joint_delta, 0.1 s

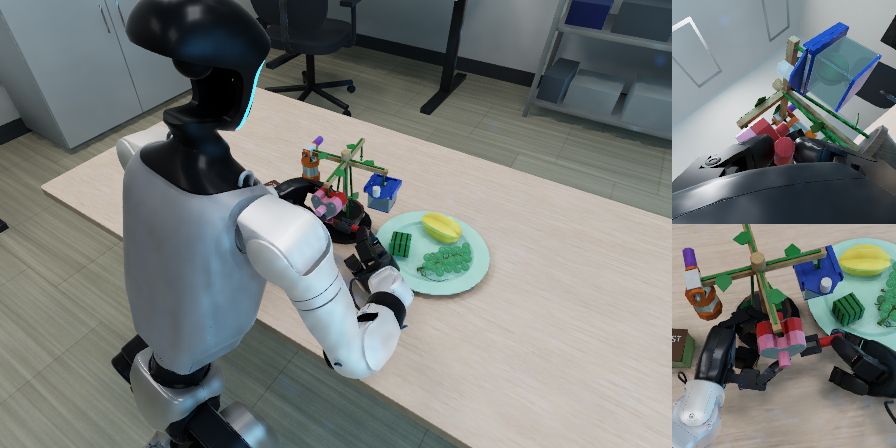R joints -24 -31 16 8 76 33 -4, 274 -46 102, 40 76 51, 70 11 -70, 12, tips -32 76 131, -33 94 124, -59 42 53. L joints -16 27 -24 -17 -23 21 22, 262 32 119, 17 -99 3, 98 17 -5, 38, tips 26 61 119, 27 107 122, 54 44 49. Camera -220 -413 694, 55 48 -68, 66 -75 0

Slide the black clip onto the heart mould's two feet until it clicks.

R506517511494489489489488t500500500i500501500m500500500 L499502505498496499498462t500499500i500501500
